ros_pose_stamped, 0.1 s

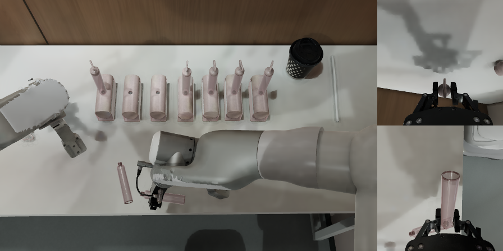R 350 72 45, -6 23 -97, -99 10 9, 20. L 592 351 44, 47 27 -84, -55 84 -4, 20. Camera 146 3 872, 42 -1 -91, 1 -100 2
right_pose: {position: {x: 0.3495, y: 0.0717, z: 0.0448}, orientation: {x: -0.664, y: 0.738, z: 0.106, w: 0.052}}
right_gripper: {position: 0.0197}
left_pose: {position: {x: 0.5922, y: 0.3506, z: 0.0436}, orientation: {x: -0.280, y: 0.918, z: 0.064, w: 0.275}}
left_gripper: {position: 0.0205}

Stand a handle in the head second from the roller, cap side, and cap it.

right_pose: {position: {x: 0.3578, y: 0.0736, z: 0.0512}, orientation: {x: -0.605, y: 0.781, z: 0.148, w: 0.048}}
right_gripper: {position: 0.0000}
left_pose: {position: {x: 0.5905, y: 0.3431, z: 0.0577}, orientation: {x: -0.310, y: 0.913, z: 0.049, w: 0.261}}
left_gripper: {position: 0.0000}
